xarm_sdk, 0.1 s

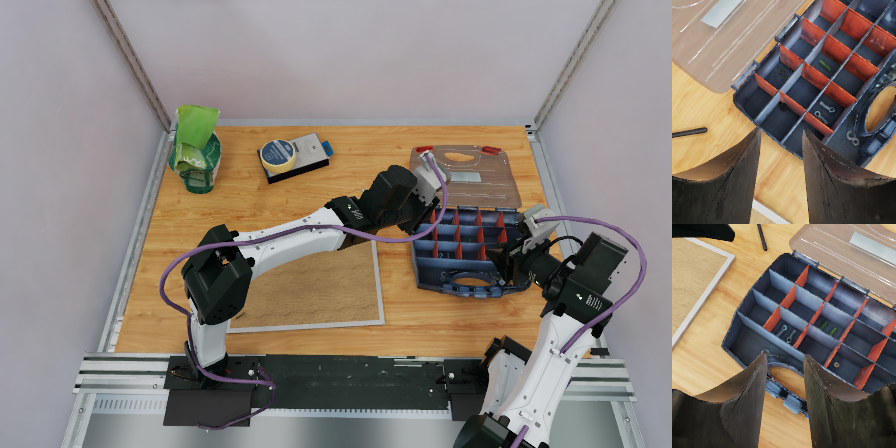R 208 -291 225, 79 47 -40, 51 -86 1, 30. L 314 -157 202, 50 -73 -47, -82 -57 0, 29. Camera -155 14 969, 49 2 -87, 1 -100 -2
right.set_servo_cartesian([208.2, -290.8, 225.2, 178.8, -66.5, 31.9])
right.set_gripper_position(286)
left.set_servo_cartesian([313.9, -157.3, 201.8, -179.5, -61.8, -56.0])
left.set_gripper_position(282)

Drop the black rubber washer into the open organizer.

right.set_servo_cartesian([208.2, -291.0, 225.1, 179.1, -66.4, 31.6])
right.set_gripper_position(288)
left.set_servo_cartesian([312.8, -155.4, 187.9, -179.7, -60.7, -56.2])
left.set_gripper_position(286)
